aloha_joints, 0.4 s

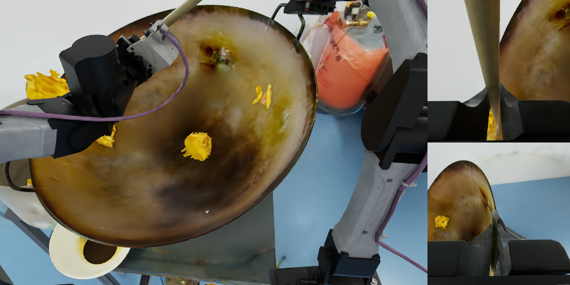R joints -8 108 117 -40 -37 2, 505 -276 1098, 76 50 -41, 38 -86 -34, 8. L joints -45 86 58 26 -34 48, 397 80 1057, 98 -19 -2, -14 -65 -75, 12. Camera -142 -40 1418, 63 -8 -77, -8 -100 4
[-0.787, 1.492, 1.012, 0.452, -0.598, 0.832, 0.14, -0.138, 1.883, 2.047, -0.695, -0.648, 0.039, 0.09]

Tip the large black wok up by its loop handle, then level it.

[-0.583, 1.427, 1.305, 0.116, -0.515, 0.539, 0.00, -0.130, 1.894, 2.045, -0.713, -0.671, 0.044, 0.00]
